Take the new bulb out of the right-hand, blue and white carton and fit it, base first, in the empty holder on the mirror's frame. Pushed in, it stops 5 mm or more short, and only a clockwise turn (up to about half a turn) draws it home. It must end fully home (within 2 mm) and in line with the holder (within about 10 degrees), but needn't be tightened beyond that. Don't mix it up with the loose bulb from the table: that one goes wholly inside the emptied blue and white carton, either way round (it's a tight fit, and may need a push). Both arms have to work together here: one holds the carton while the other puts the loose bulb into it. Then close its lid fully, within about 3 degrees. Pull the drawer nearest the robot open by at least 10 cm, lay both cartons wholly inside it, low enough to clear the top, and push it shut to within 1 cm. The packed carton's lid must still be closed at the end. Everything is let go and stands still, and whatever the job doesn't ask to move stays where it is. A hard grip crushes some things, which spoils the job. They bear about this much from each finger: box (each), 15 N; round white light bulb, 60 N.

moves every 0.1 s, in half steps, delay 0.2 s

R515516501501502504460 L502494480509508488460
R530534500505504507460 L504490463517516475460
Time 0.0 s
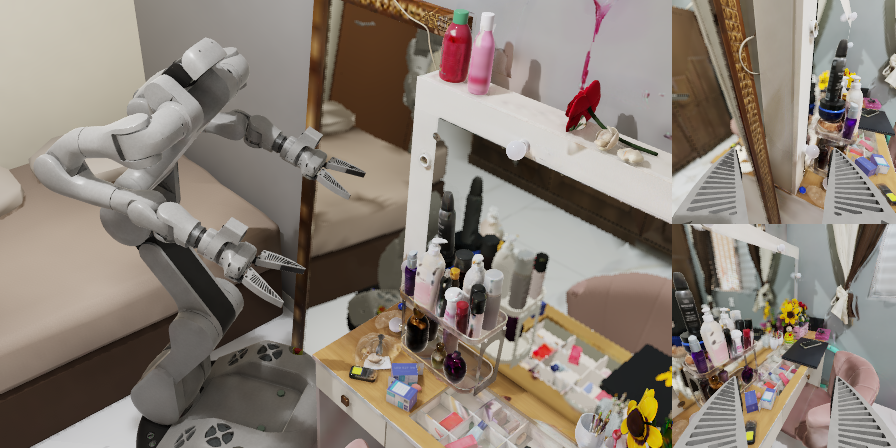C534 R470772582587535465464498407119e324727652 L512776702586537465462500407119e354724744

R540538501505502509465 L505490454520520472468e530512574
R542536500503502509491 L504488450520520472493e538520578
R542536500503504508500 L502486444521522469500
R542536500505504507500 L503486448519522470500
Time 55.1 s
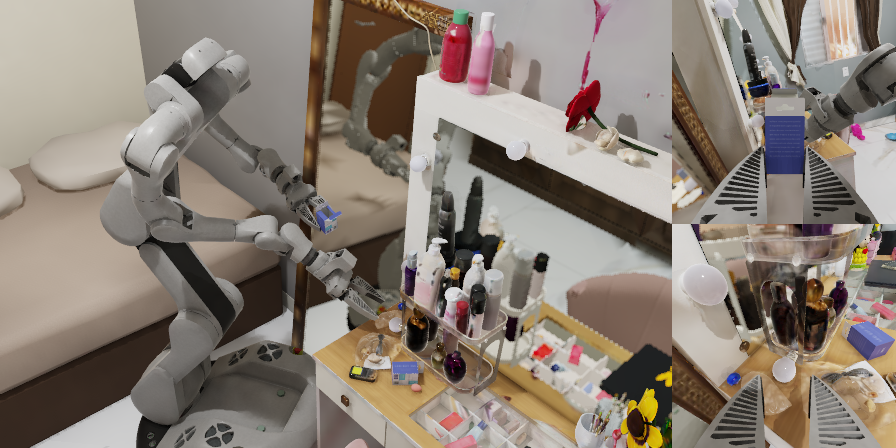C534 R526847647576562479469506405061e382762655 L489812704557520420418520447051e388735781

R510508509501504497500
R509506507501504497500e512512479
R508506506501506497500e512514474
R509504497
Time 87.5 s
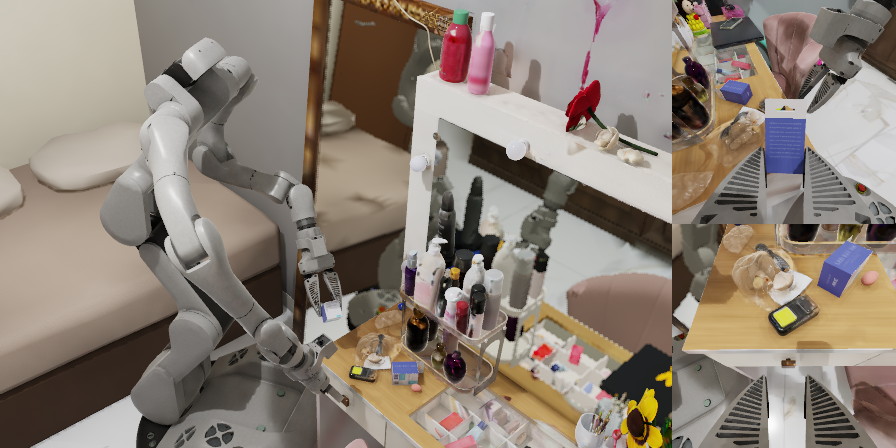C534 R494868584539587530565497424049e413726551 L491841635524573436406502467051e405768742

R507540521
R505534520
R504528518
R500522513
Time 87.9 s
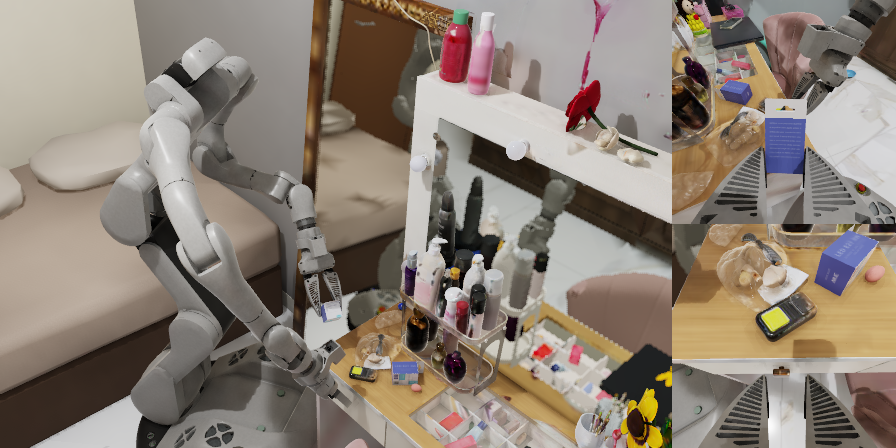C534 R499874586540587529564496424049e417732555 L491841635524573436406502467051e405768742

R500518511
R498516511
R500514511
R500514511
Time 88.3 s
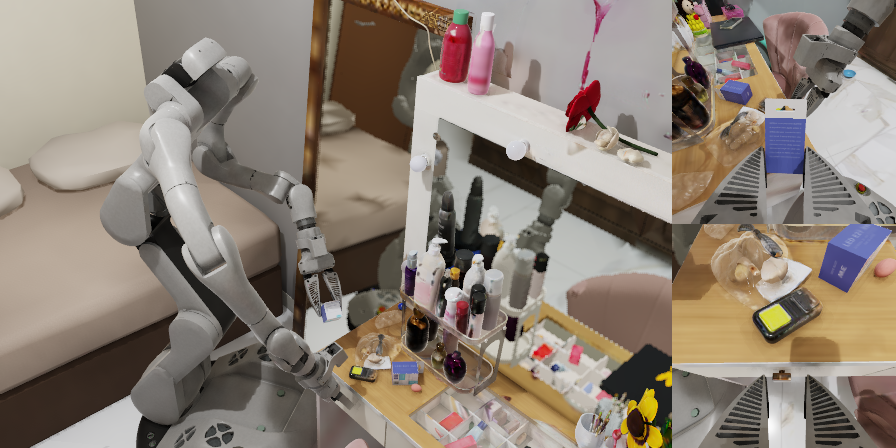C534 R501878588540587529564496424049e418735558 L491841635524573436406502467051e405768742

R499514509
R499514509
R499510509
R496506508
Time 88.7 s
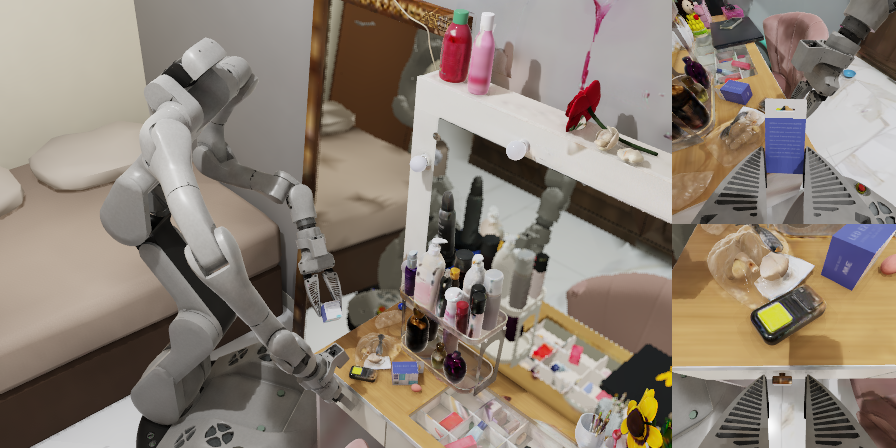C534 R501880589540587529564496424049e419737560 L491841635524573436406502467051e405768742

R494504506
R496502506
R496502506
R497502503
R497502503
hold
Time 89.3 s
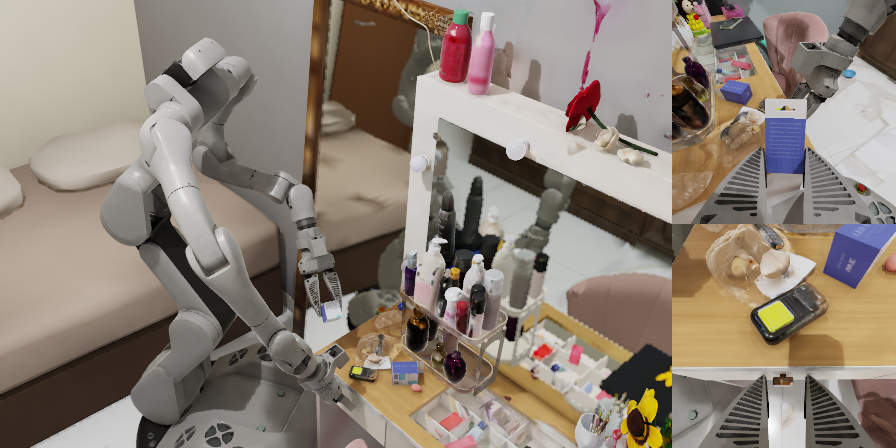C534 R501881589539587529565497424049e420738560 L491841635524573436406502467051e405768742

hold
hold
R500500500500500500471
R500500500500500500471
R500500500500500500487
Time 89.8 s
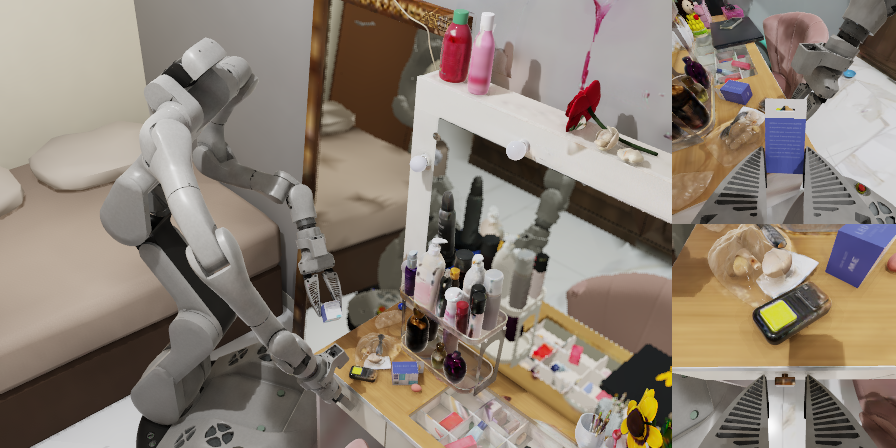C534 R501881590539587530565497424041e420738561 L491841635524573436406502467051e405768742

R501500497500500500494
R501500497500500500494
R502500499500500500494
R502500499500500500504
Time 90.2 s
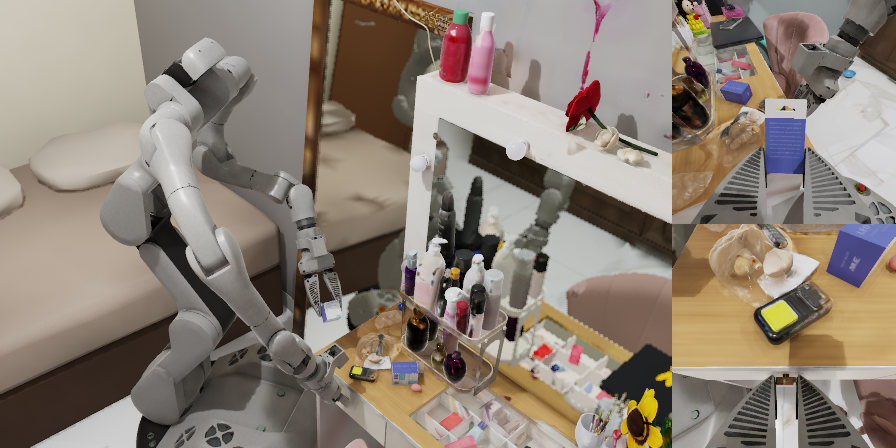C534 R501881590539587530565497424026e420738561 L491841635524573436406502467051e405768742

hold
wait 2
R483500483
R465500468
R449500452
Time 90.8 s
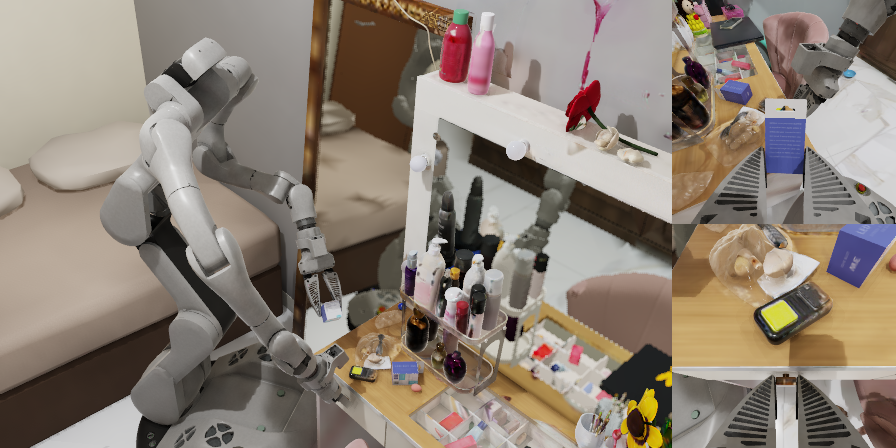C534 R501881590539587530565497424026e419738560 L491841635524573436406502467051e405768742

R443500448
R453500457
R452500455
R447500451
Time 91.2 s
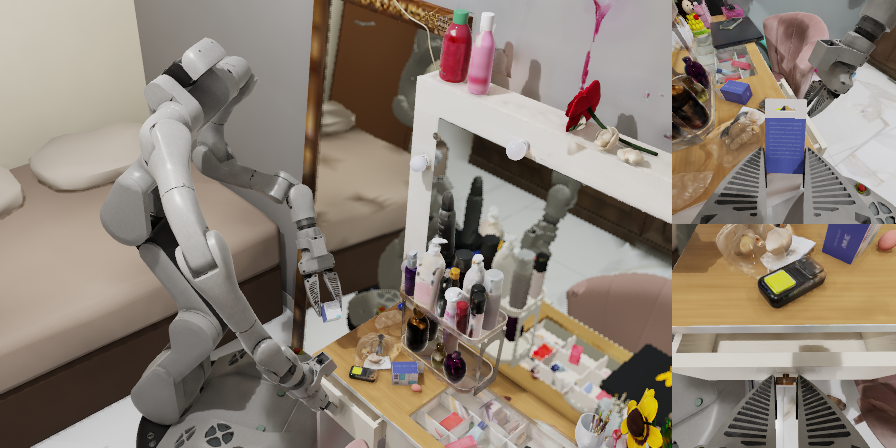C534 R492881582539587530565497424026e414737557 L491841635524573436406502467051e405768742

R452500455
R452500455
R451500456e459498491
R453500457e459500493
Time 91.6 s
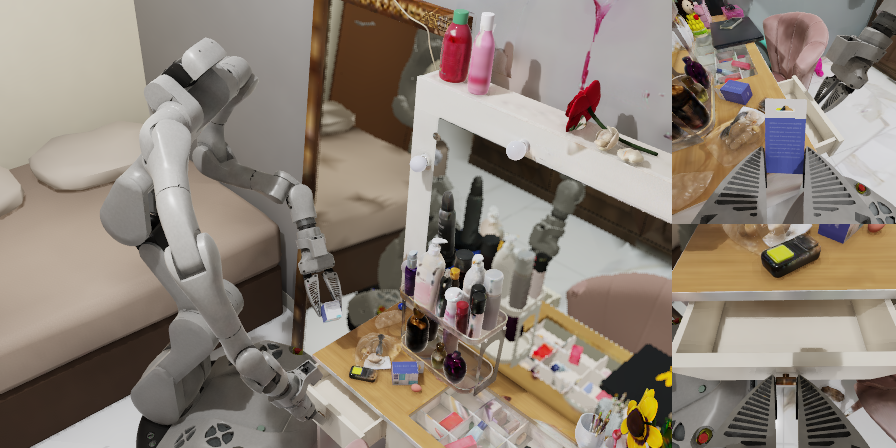C534 R483881574539587530565497424026e408735555 L491841635524573436406502467051e405768742

R469500473
R475500477
R477500476
R475500477
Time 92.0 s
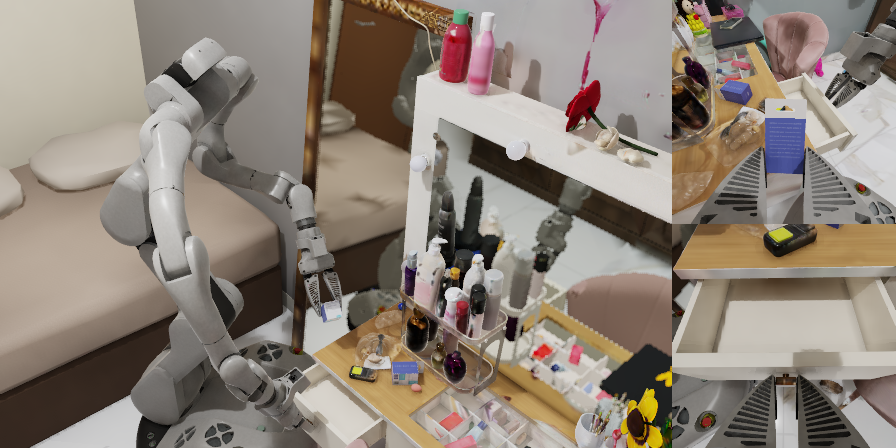C534 R476881568539587530565497424026e402735554 L491841635524573436406502467051e405768742

R480500479
R483500483
R486500486
R487500488
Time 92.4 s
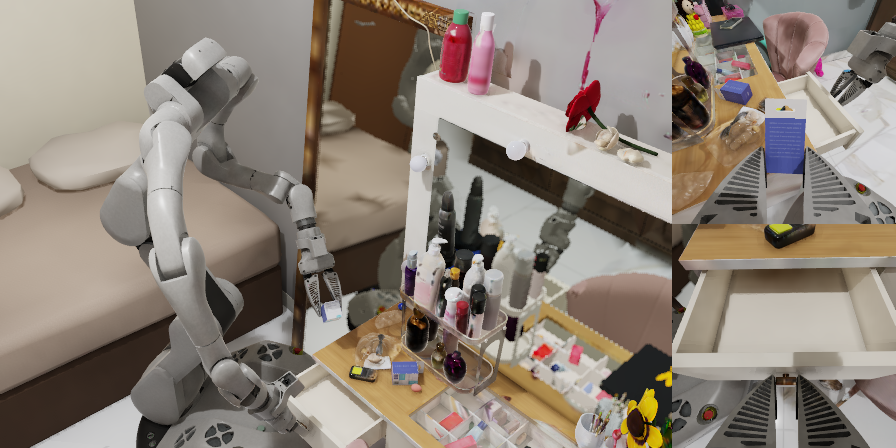C534 R472881565539587530565497424026e400735554 L491841635524573436406502467051e405768742

R487500488
R487500488
R487500488
R490500491
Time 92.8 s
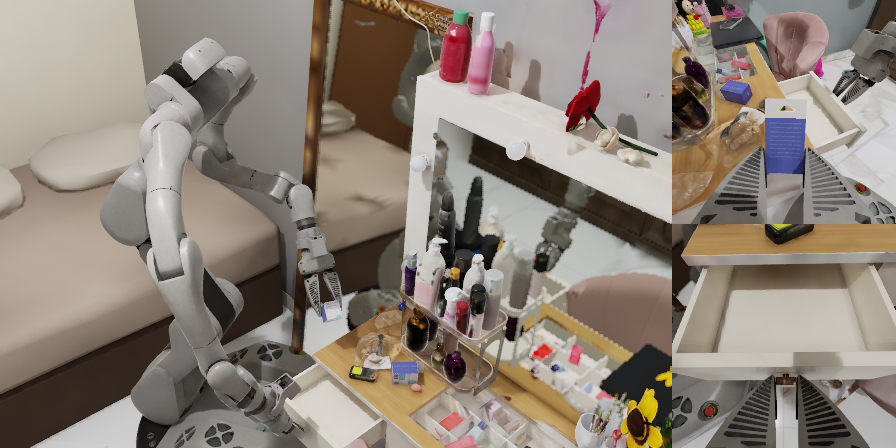C534 R471881563539587530565497424026e399735554 L491841635524573436406502467051e405768742

R494500494
R496500495
R496500495
R497500497
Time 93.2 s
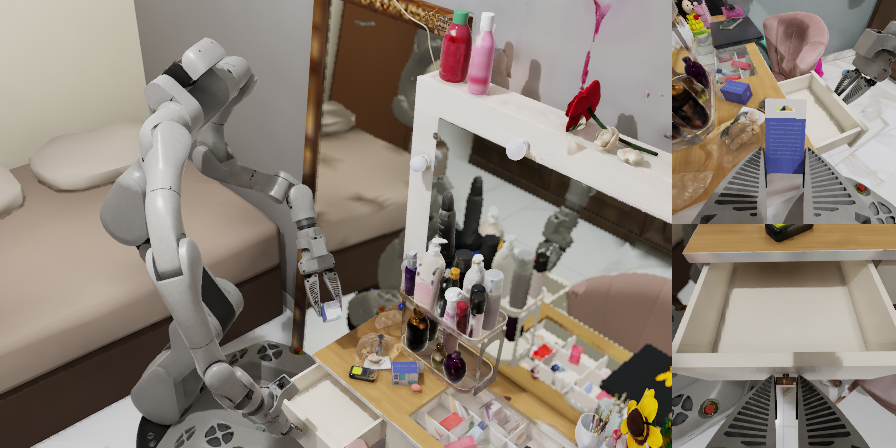C534 R470881562539587530565497424026e399735554 L491841635524573436406502467051e405768742

hold
hold
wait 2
R500500500500500500524 L493508473503502503500
R500500500500500500524 L486514443506504504500
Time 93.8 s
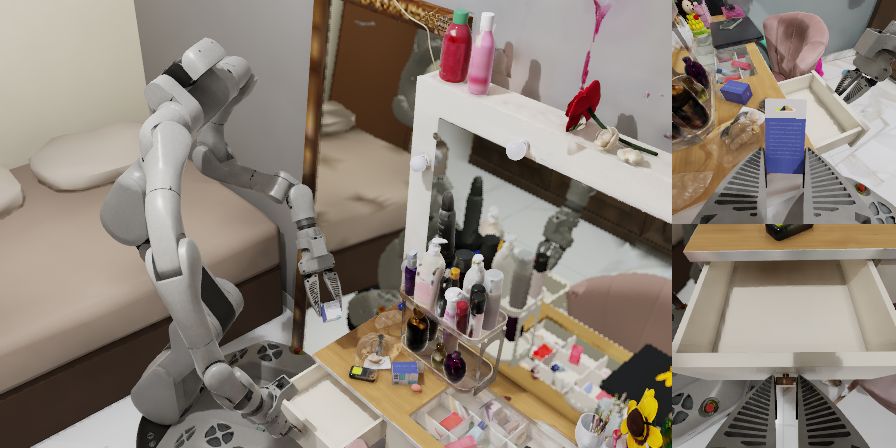C534 R469881562539587530565497424026e399735554 L491841635524573436406502467051e406769741

R500500500500500500516 L489514434506504504500
L492514435508504504500
L491516433508504504500
L493514432507504502500
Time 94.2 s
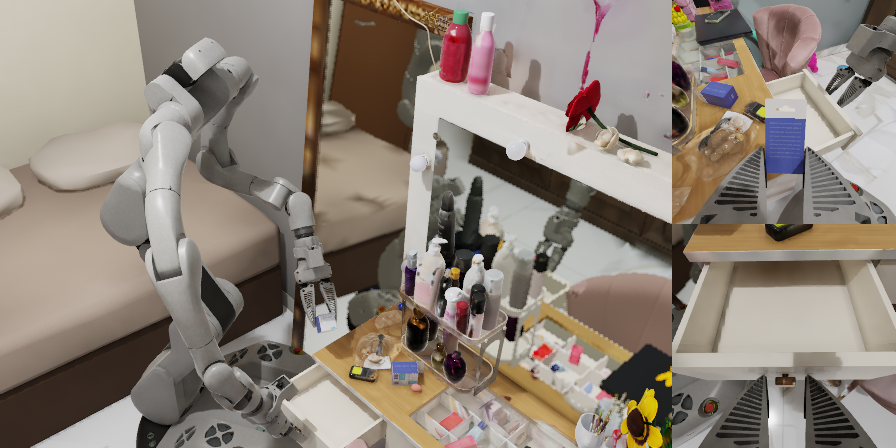C534 R469881562539587530565497424048e398735553 L487844625520576439404501470051e410771735

R492484494 L493514432507504502500
R485470488 L493514432508504504500
R489462481 L494512434508504504500
R500456477 L496516434507504502500
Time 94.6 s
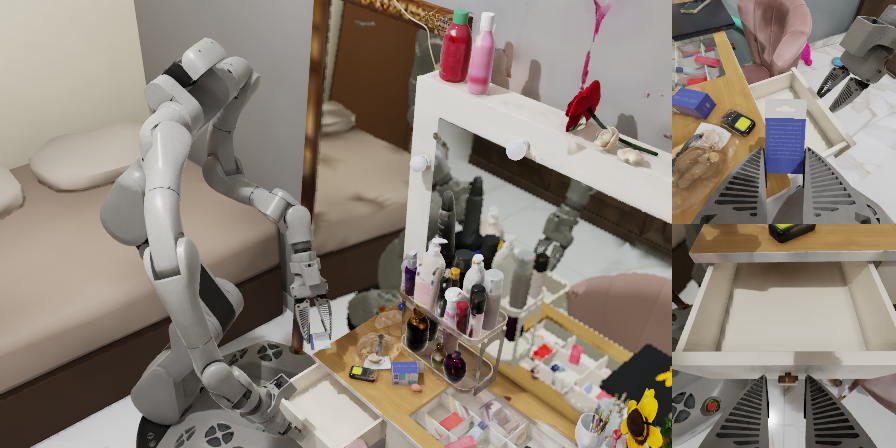C534 R468879562539587531565498424048e397733553 L483848611515580442403499474051e417772723

R510450473 L495524432508504504500e559494443
R515452476 L493524439508504504500e560492447
R534458477 L501536455510504503500
R553462477 L500550464511504502500
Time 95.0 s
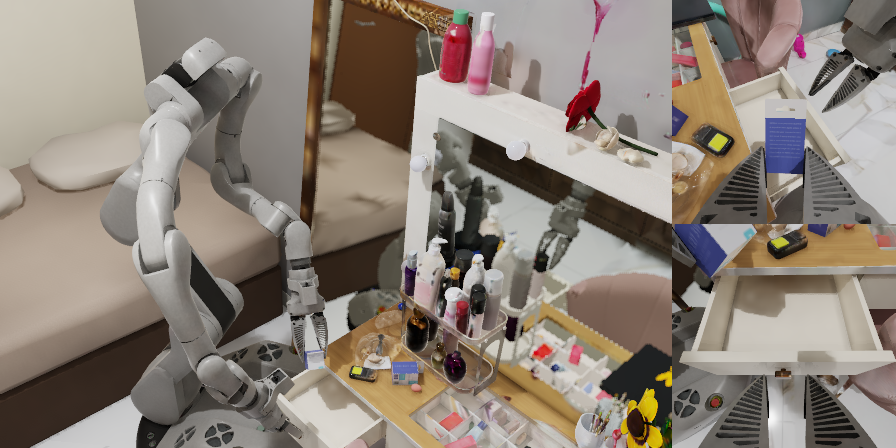C534 R468871558539587531565497424048e395727549 L480852599511584446403498477051e426772712

R560464479 L495548468510502503500
R569462480 L498548477508502504500
R572462481 L500556487510502503500e550486474
R570464482 L503554490509502501500e553484477
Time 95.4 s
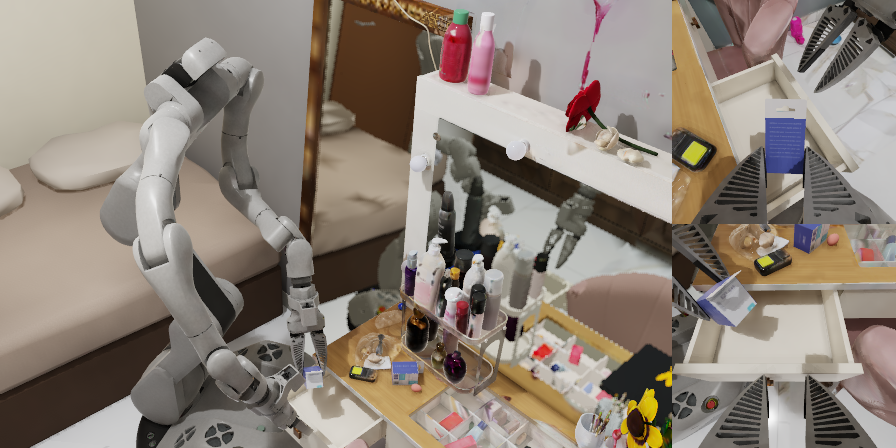C534 R475864555539587531565498424048e397724548 L479862594508588453402498479051e434769702

R568464482e522504503 L513552500508500499500
R568464482e522506503 L508550499507500502500
R548474485 L500544494505502502500
R526488491 L503524490
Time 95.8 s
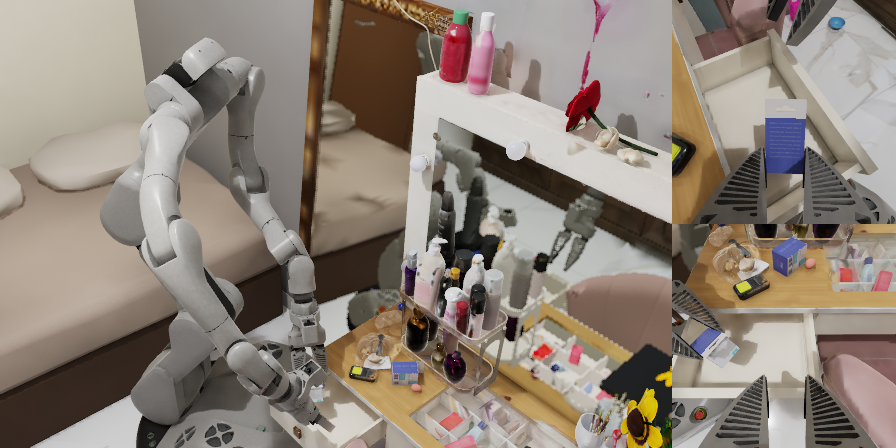C534 R490856551540586530565497424048e402723548 L479874593506591459402498480051e441767698

R533482492 L503512490e530490494
R535480492 L502508493e529492498
R537480491 L513512506
R530484494 L508510506
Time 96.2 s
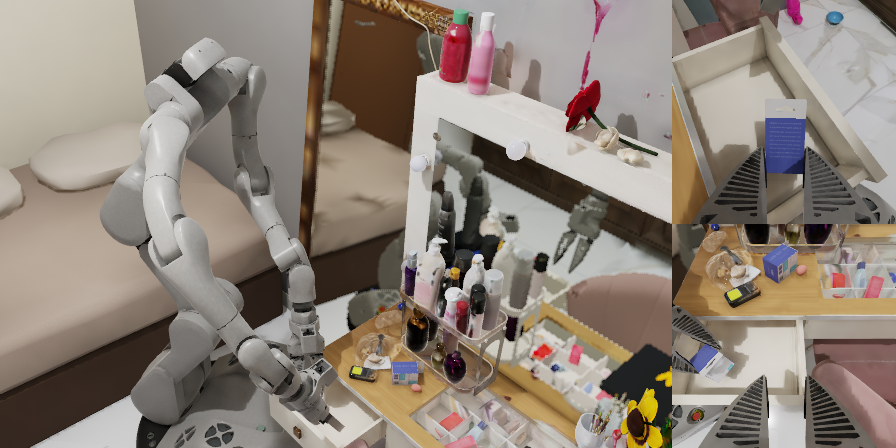C534 R495854549539587530565497424048e406724549 L478879592505591460402497481051e446764694

R526486495 L501508497
R522488496 L501506496e518492496
R520488497 L502502495e522492496
R518490498 L511504502
